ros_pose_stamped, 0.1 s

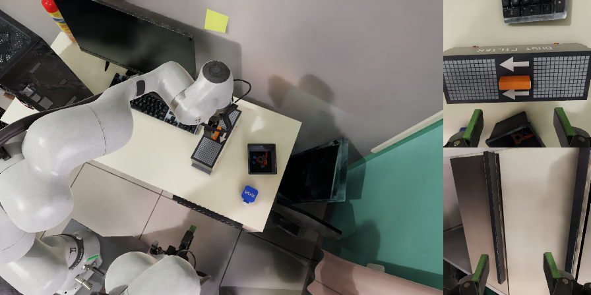R 244 -20 -72, 81 7 -58, 57 5 82, 60. L 621 62 187, -1 0 -100, 100 2 -1, 75. Camera 294 -122 1147, 26 13 -96, 47 -88 1
right_pose: {position: {x: 0.2442, y: -0.0198, z: -0.0719}, orientation: {x: 0.599, y: 0.655, z: 0.339, w: 0.311}}
right_gripper: {position: 0.0600}
left_pose: {position: {x: 0.6212, y: 0.0619, z: 0.1871}, orientation: {x: -0.701, y: -0.713, z: 0.005, w: 0.003}}
left_gripper: {position: 0.0750}

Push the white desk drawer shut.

right_pose: {position: {x: 0.2445, y: -0.0198, z: -0.0717}, orientation: {x: 0.599, y: 0.655, z: 0.339, w: 0.310}}
right_gripper: {position: 0.0603}
left_pose: {position: {x: 0.6238, y: 0.0607, z: 0.1872}, orientation: {x: -0.700, y: -0.714, z: 0.004, w: -0.001}}
left_gripper: {position: 0.0755}
